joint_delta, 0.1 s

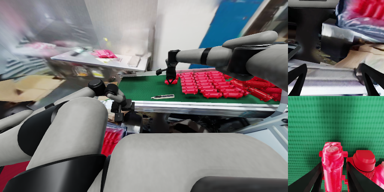R joints -79 19 -77 -64 2 45 -72, 600 -157 40, 3 -16 -99, 98 -16 6, 38. L joints -4 73 -7 -141 -24 -50 -91, 351 179 -23, 0 -3 -100, -3 100 -3, 89. Torso joints 440. Base. Camera 62 58 428, 69 0 -72, -1 -100 0

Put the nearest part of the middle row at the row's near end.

R491500501500500499497501 B500500500
